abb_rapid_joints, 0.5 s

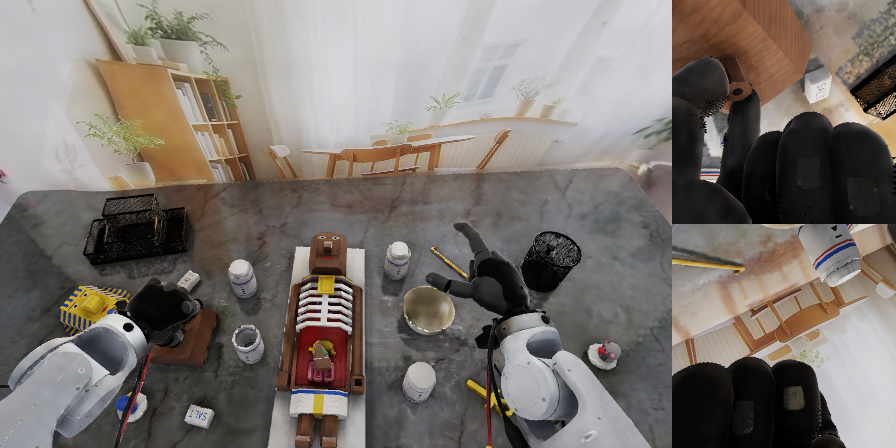R joints -98 -65 81 -90 -41 -3 -15, 503 -220 126, 51 79 -34, -85 52 -8, 95, tips -70 -83 215, -52 -215 208, -6 -114 116, 1 -118 100, 4 -112 83. L joints 100 -51 -78 -102 83 -9 -13, 428 258 51, 0 -16 -99, 100 -7 1, 13, tips -7 158 190, 0 166 182, -13 134 98, -5 130 90, 3 129 80. Camera 98 -12 714, 66 -1 -75, -1 -100 0
T_ROB_R: MoveAbsJ [-98.0,-65.4,81.0,-90.2,-40.8,-2.9,-14.7], vmax, fine, tool0;
T_ROB_R: g_MoveTo 95.0;
T_ROB_R: Set_thumb [-69.6,-83.4,214.9];
T_ROB_R: Set_index [-51.9,-215.2,207.7];
T_ROB_R: Set_middle [-5.8,-114.2,115.9];
T_ROB_R: Set_ring [1.1,-117.6,99.7];
T_ROB_R: Set_little [3.9,-112.4,82.8];
T_ROB_L: MoveAbsJ [100.4,-51.1,-77.9,-102.0,82.7,-9.4,-12.7], vmax, fine, tool0;
T_ROB_L: g_MoveTo 13.1;
T_ROB_L: Set_thumb [-7.2,158.0,190.2];
T_ROB_L: Set_index [-0.5,165.9,181.5];
T_ROB_L: Set_middle [-13.5,134.3,98.2];
T_ROB_L: Set_ring [-4.9,129.9,90.4];
T_ROB_L: Set_little [3.1,128.6,80.3];

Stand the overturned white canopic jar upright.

T_ROB_L: MoveAbsJ [100.6,-51.0,-77.9,-101.9,82.8,-9.4,-12.4], vmax, fine, tool0;
T_ROB_L: g_MoveTo 32.2;
T_ROB_L: Set_thumb [-16.1,149.5,194.9];
T_ROB_L: Set_index [-6.8,177.9,187.7];
